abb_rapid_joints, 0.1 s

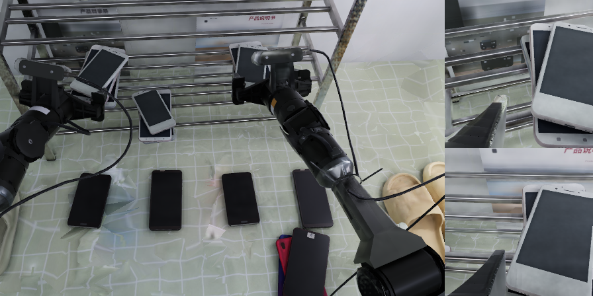R joints 16 106 -95 -28 20 31, 553 -173 278, 89 8 -45, 9 -100 1, 100. L joints -7 102 -88 -32 16 31, 548 191 272, 87 -25 -42, -28 -96 -1, 101. Camera -2 5 903, 53 -11 -84, -10 -99 6
T_ROB_R: MoveAbsJ [15.8,105.7,-94.8,-27.8,20.0,31.2], vmax, fine, tool0;
T_ROB_R: g_MoveTo 100.1;
T_ROB_L: MoveAbsJ [-6.9,102.1,-88.3,-31.6,15.7,31.5], vmax, fine, tool0;
T_ROB_L: g_MoveTo 100.8;

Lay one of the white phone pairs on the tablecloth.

T_ROB_R: MoveAbsJ [16.0,106.6,-95.4,-29.2,19.9,32.9], vmax, fine, tool0;
T_ROB_L: MoveAbsJ [-7.2,102.9,-88.9,-32.0,15.2,31.6], vmax, fine, tool0;
